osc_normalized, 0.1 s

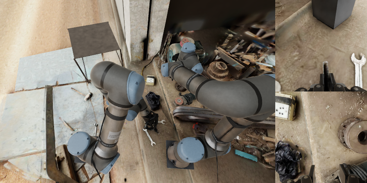R 518 -277 190, 0 0 -100, 12 -99 0, 45. L 177 -146 -8, -50 -49 -71, -71 71 0, 13. Camera -121 -10 1073, 50 1 -87, 5 -100 2

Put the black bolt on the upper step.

[0.000, 0.000, 0.000, 0.000, 0.000, 0.000, -0.01, 0.001, 0.000, -0.014, 0.000, 0.000, 0.000, 1.00]
